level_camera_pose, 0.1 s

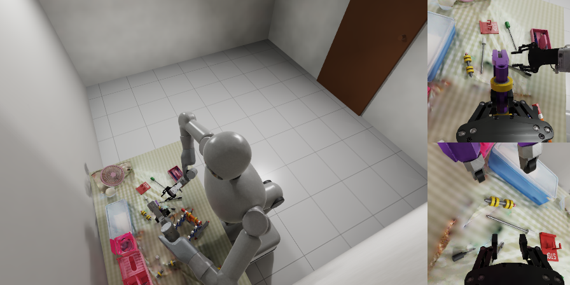R -327 1466 677, -74 53 -41, -66 -46 59, 32. L -307 1315 515, -39 64 66, 77 -16 62, 15. Camera 1615, 0 79 61, 100 0 0
R418867419426553459434454559032 L423829379461564566577484562015

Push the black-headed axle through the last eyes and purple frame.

R422870422426557463437460566033 L430826376463571559575485565000
